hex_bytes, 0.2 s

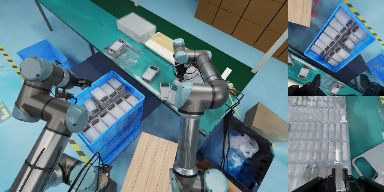R 322 969 799, 24 94 -24, -71 -1 -71, 20. L -293 618 465, 4 88 48, -100 1 6, 88. Camera 1039, 2 84 55, 100 -3 0

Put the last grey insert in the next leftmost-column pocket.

80E7FC803800800800C52800800800800800800000
